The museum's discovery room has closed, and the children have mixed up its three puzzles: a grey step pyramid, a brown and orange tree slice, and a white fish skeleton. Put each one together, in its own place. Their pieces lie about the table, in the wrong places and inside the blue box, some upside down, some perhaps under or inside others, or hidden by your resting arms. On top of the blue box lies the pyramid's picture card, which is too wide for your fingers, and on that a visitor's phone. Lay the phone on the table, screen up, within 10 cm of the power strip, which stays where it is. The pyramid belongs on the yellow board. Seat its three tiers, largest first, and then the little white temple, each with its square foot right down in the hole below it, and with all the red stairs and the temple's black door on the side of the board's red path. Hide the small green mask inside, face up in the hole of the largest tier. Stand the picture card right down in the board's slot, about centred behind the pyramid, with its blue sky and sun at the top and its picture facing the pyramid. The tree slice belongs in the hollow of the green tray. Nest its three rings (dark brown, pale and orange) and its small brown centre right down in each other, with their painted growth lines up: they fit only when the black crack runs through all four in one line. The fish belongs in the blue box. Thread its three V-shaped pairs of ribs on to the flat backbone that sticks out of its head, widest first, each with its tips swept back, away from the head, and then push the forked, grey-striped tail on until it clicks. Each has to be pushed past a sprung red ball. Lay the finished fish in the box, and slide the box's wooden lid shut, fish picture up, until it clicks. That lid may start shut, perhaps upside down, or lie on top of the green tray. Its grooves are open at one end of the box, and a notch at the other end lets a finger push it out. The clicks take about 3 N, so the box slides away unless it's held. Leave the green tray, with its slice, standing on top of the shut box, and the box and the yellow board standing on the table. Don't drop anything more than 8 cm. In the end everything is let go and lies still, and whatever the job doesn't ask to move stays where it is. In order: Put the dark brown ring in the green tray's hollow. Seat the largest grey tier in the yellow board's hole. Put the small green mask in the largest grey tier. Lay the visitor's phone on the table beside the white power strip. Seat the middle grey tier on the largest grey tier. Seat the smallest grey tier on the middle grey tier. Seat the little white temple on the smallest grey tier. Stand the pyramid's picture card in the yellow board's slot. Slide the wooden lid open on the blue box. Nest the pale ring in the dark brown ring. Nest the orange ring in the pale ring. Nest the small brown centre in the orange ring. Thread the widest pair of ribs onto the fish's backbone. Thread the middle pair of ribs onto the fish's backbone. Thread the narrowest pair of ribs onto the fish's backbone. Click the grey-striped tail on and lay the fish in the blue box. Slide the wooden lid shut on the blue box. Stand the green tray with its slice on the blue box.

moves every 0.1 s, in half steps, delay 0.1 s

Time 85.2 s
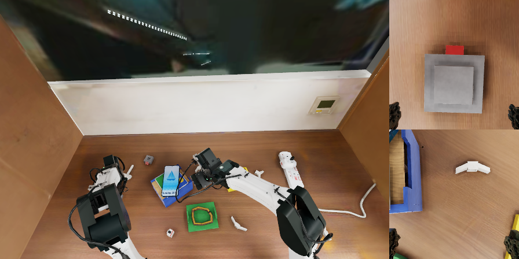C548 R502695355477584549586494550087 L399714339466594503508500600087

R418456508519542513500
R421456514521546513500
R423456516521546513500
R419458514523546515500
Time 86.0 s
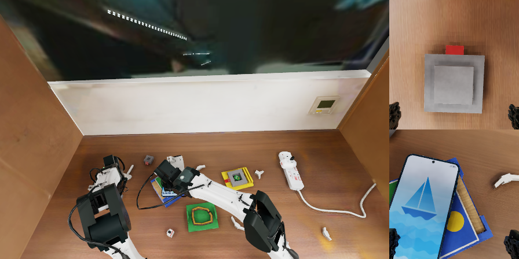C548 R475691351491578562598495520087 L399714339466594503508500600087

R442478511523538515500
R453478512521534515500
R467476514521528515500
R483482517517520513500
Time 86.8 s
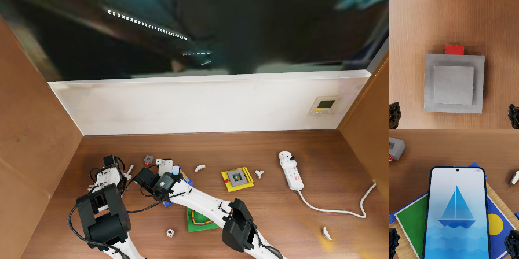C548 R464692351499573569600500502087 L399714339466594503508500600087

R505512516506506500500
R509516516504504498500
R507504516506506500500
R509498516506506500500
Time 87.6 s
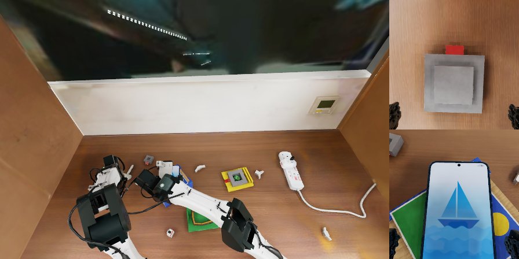C548 R464695351499573569600499502087 L399714339466594503508500600087

R507490516506504502500
R505492512506504500500
R504494506
R502496502
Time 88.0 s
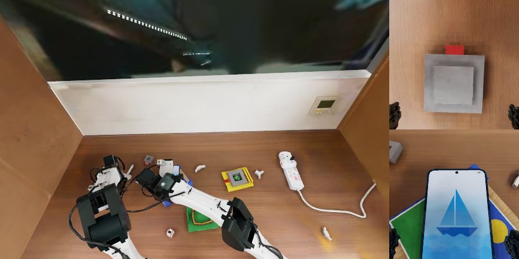C548 R464695353500571570600500500087 L399714339466594503508500600087

hold
hold
hold
R496498500
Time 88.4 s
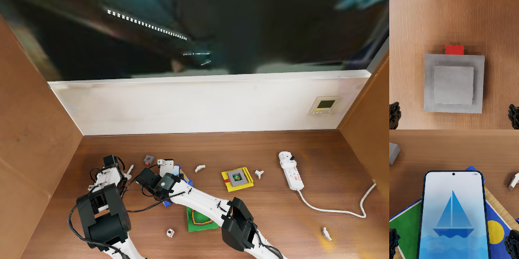C548 R465694353501571571600499500087 L399714339466594503508500600087

R496498500
hold
hold
hold
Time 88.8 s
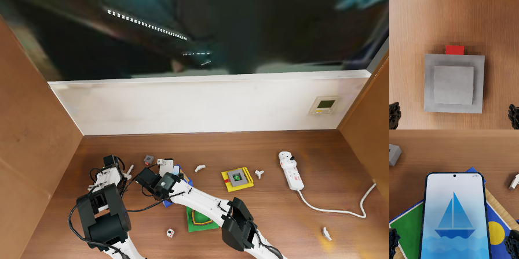C548 R465694353501570571600499500087 L399714339466594503508500600087

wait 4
R506500508
R515500517500500496500
R517510521 L502510500
R517518521 L504518498
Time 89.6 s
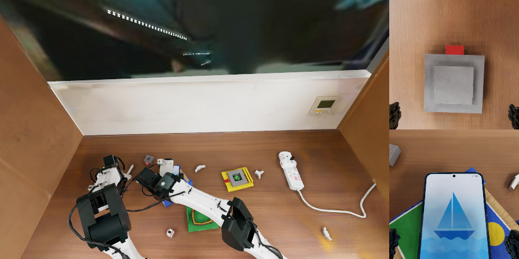C548 R465694353501570571600499500087 L399714339466594503508500600087

R513522515 L504520496
R512528505496498494500 L506524494
R508524502496496496500 L510530490
R504520498 L509530488496498496500
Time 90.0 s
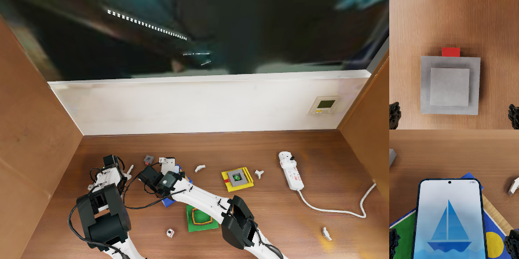C548 R466695356501570572600499499087 L399713340465594504508498600087

R504518492496498498500 L509530486494498496500
R497510488 L507528488494500496500
R495510484 L507528488494500496500
R495510486 L507528488494500496500
R498510490 L507528488494500496500
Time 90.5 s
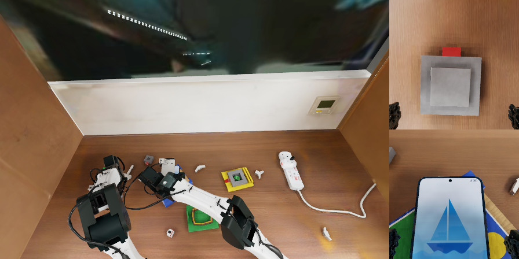C548 R466697356501570572600499500087 L399714340465594504507498600087

R498510490 L508526490494500496500
R498510490 L506518492
R498510490 L502510496
R498510490
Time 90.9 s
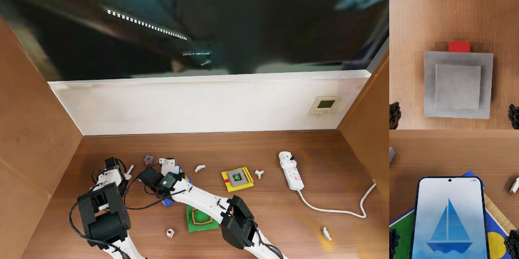C548 R466697356501570572600499499087 L400717338466594502508501600087

R498510490
R498510490
R500510492
R500506494
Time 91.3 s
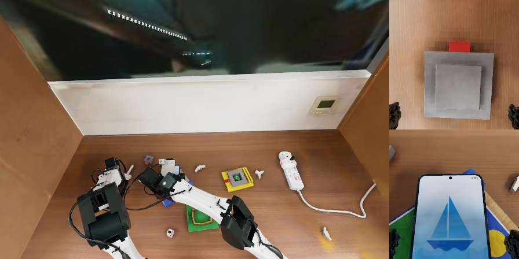C548 R466698356501570571600499499087 L400717338466594502508501600087

hold
R498496500
R498494500
R498494500
R500494500
R500494500
R500494500
R500494500
R500494500
R500494500
R500494500
R500496500
R500494500
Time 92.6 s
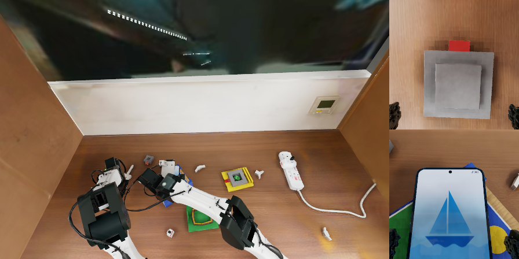C548 R466699355502571570600498500087 L400717338467594502508501600087

R498492500
R498492502
R498492502
R498504504 L498512500
R498514506 L496522500
R502522506 L498526498
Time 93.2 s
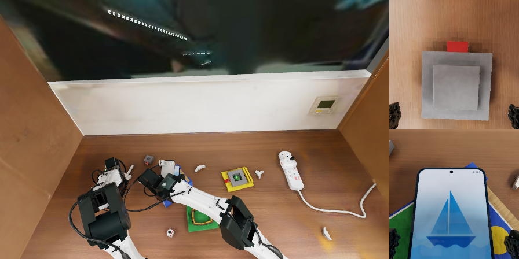C548 R465699355501571571600499500087 L400718339466594502508500600087

R506524504 L500518496
R506522504 L498510498
R506522506 L498506500
R508520506498500496500 L498506500
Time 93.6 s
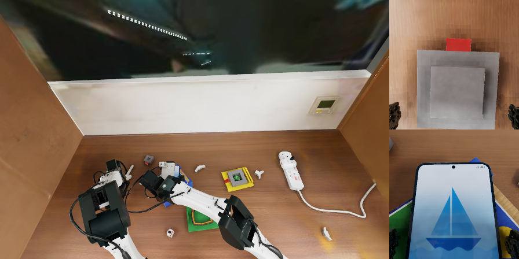C548 R465702355500571571600500500087 L400721338467594502508501600087

R506508506 L498506498
R506500508500500500500 L498504498
R504498508
R506500508
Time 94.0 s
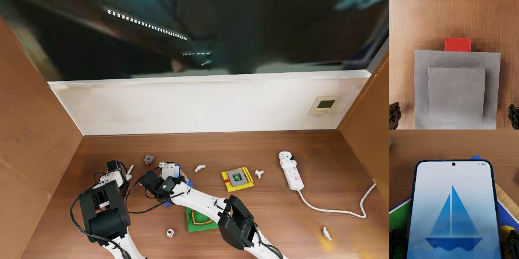C548 R465703355500571571600500500087 L400722338467594502508501600087

R508500506
R508500506
R508500506
R508500506
R506500504
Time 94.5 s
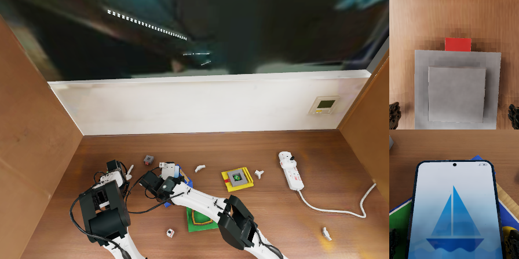C548 R465703355500570571600500500087 L400722338467594502508501600087

R504500502
R504500502
R504500502
R504498502
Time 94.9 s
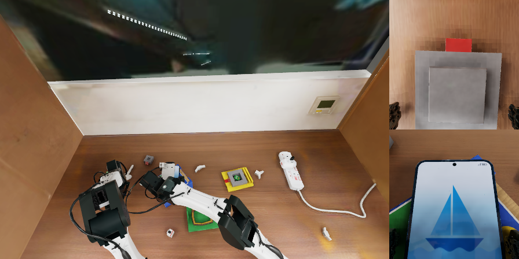C548 R465703355500570571600500500087 L400722338467594502508501600087

hold
hold
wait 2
R502500502500500498476 L500500500502500500461
R502500502500502498476 L500500500502500500461
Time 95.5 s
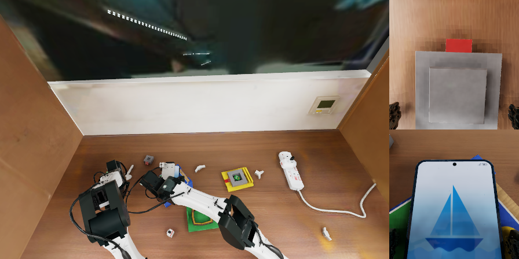C548 R465703355500571571600500501087 L400722338467594502508501600087

R500500502500502500488 L500498500500500500482
R500498504500502500488 L500498500500500500489
R498498504500502500488 L500498500500500500489
R498500504 L500498500500500500489
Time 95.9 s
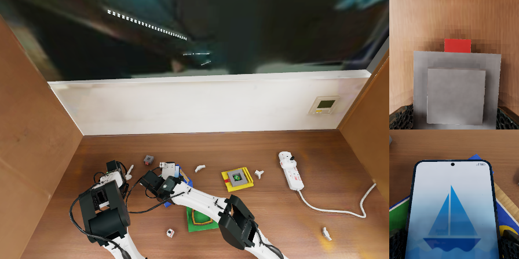C548 R465703355500571570600499501076 L400723338467594502508500600060

R494500506
R492500504
R492502504
R496504502
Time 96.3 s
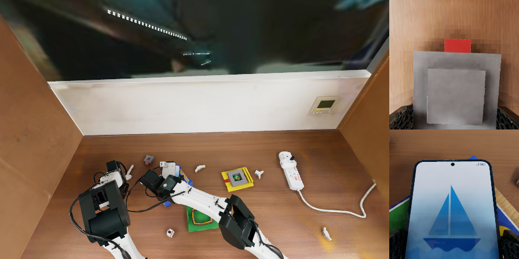C548 R466702355500572570600499501076 L400723338467594502508500600060

R498506502
R498504502
hold
hold
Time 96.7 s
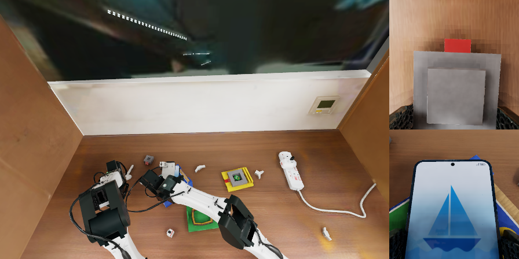C548 R465703356500572570600499501076 L400723338467594502508500600060

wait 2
R498454502506500508490 L495474512506500504490
R494410504511500516490 L489448523512500505490
R498404502509500514490 L491436522514500505490
R504396500507500512490 L493424524514500503490
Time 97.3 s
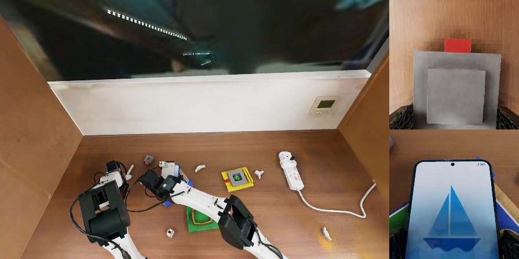C548 R465702356500571570600500500076 L400722338467594501508501600060

R506398500507500512490 L499402526514502497490
R508404498507500512490 L507386528514504489490
R508408498506500510490 L511378530513506485490
R530404499505500512490 L530388535515508485490
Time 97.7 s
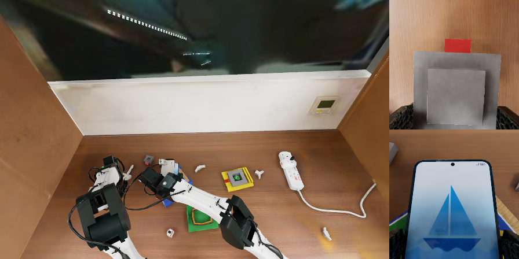C548 R465698356500571570600500500076 L403713336474597498509504600060

R546398502505500514490 L548404536515508485490
R566400501503500512490 L564414533513508483490
R560416501500498510490 L558426535515508487490
R568432499498496508490 L566430537517506485490
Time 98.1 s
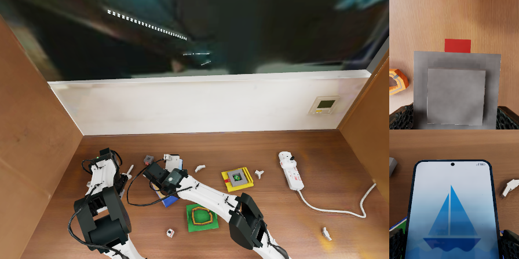C548 R471689357498570572600504498076 L409702336486599497513505599060

R574446495498492508490 L573432529513506481490
R588450492496490508490 L583430526513504479490
R566450491498492506490 L561440531515502485490
R566448493500490508490 L563452529511502483490
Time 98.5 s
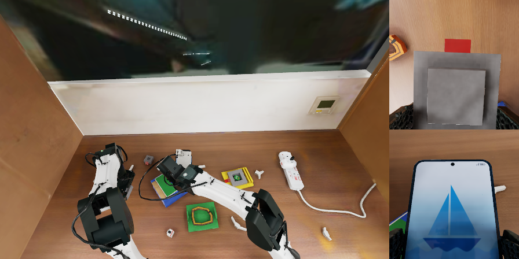C548 R483685359497570572600508497076 L420697337497600495517505598060

R568454491502488510490 L573462525507502482490
R586460488500488506490 L589472524501504476490
R568462489500490504490 L569478525503502482490
R566460491502488506490 L569480525505502480490
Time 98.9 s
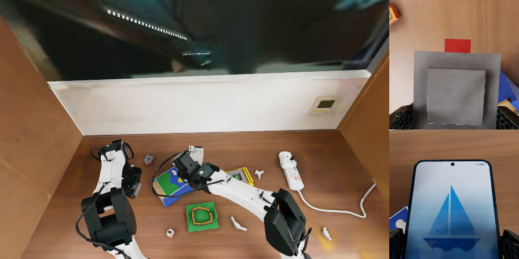C548 R494681360494568573599511498076 L430693337507600493520505598060

R568466489504486508490 L577480521503502478490
R583470486502486506490 L593476520501504474490
R563470487502488504490 L573478523503502480490
R561468487504486504490 L575480523503502480490
